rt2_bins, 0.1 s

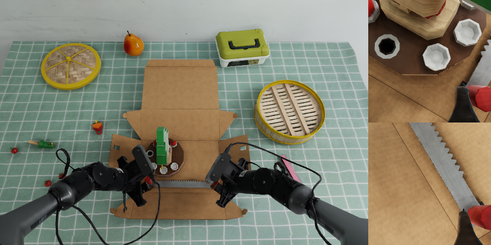R 235 -104 50, 25 43 -87, 85 -52 -1, 36. L 237 103 51, 22 -45 -87, -89 -46 2, 35. Camera 0 -3 851, 47 0 -88, 0 -100 0

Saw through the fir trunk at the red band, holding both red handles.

0 128 129 126 128 128 128 161 129 127 126 128 128 128 163
